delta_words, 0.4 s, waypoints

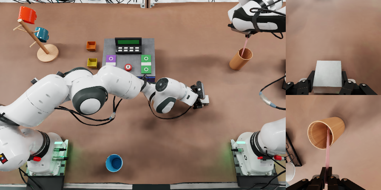R 563 834 664, 44 90 -4, -69 36 62, 7. L 337 1015 354, 75 67 1, 1 0 -100, 53. Camera 1033, -1 93 36, 100 1 0

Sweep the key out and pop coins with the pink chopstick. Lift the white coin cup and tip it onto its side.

R up 1 tipaway 0 close 7 L up 2 tipaway 0 close 40
